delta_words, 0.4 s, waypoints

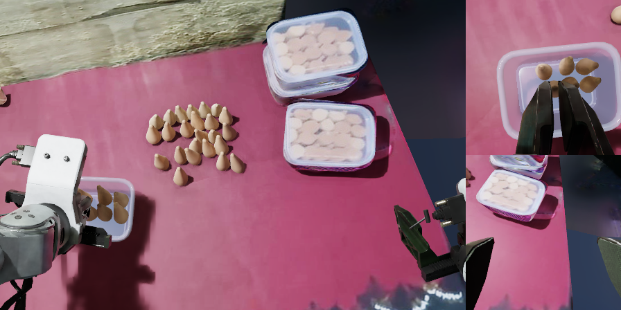R 213 603 185, -21 60 77, 96 -1 27, 82. L -178 698 213, 9 86 50, 99 -1 -17, 6. Camera 746, 0 93 37, 100 0 0

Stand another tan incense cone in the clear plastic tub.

R right 0 tipaway 0 L left 3 down 6 near 1 tipaway 0 close 4
